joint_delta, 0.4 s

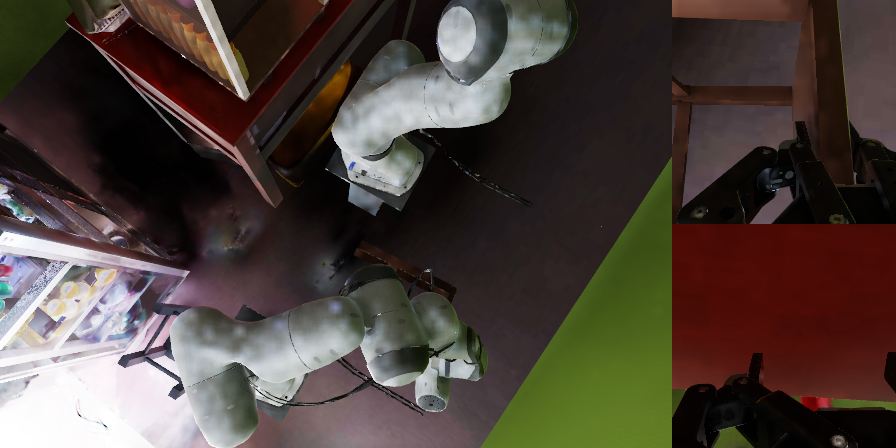R joints -2 -38 -44 -136 -6 129 -41, 357 -653 861, 50 1 -87, -1 100 0, 88. L joints -128 71 -22 -104 113 129 27, -429 -18 219, 6 -58 -81, -100 -8 -2, 27. Camera -128 86 1686, 8 -14 -99, -87 -50 0

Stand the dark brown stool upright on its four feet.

L500500499501497500502473
